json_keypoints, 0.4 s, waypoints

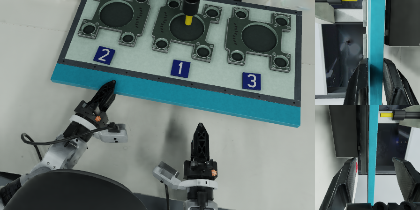R 268 -97 114, 99 17 -1, 1 2 100, 46. L 330 101 113, 95 -30 -2, -2 0 -100, 14. Camera 70 -55 682, 39 9 -92, 21 -98 0
{"right": {"points": [150.2, -117.2, 115.3, 268.1, -97.1, 81.0, 268.8, -96.0, 146.6]}, "left": {"points": [215.7, 137.1, 115.4, 329.7, 101.2, 95.9, 330.5, 101.1, 129.9]}}

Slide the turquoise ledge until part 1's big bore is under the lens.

{"right": {"points": [150.5, -117.4, 115.3, 268.4, -97.3, 80.6, 269.0, -96.2, 147.1]}, "left": {"points": [215.8, 137.7, 115.8, 330.2, 102.3, 103.2, 330.6, 102.2, 123.2]}}
